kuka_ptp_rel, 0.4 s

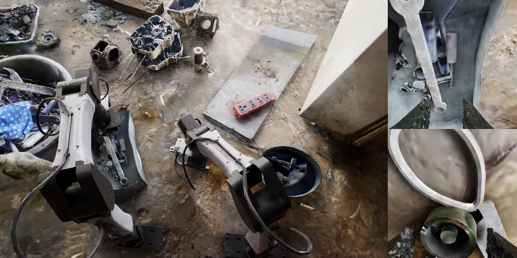R joints 37 112 74 -51 0 -42, 281 4 21, 0 -1 -100, 98 -22 0, 59. L joints 19 103 93 -80 0 -5, 312 308 155, -1 0 -100, 39 -92 -1, 28. Camera 48 15 865, 39 2 -92, 8 -100 1

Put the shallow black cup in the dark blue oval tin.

R: PTP_REL {A1 0.06, A2 -0.14, A3 0.12, A4 -0.04, A5 0.04, A6 0.07}
R: GRIP(56.4)
L: GRIP(27.2)
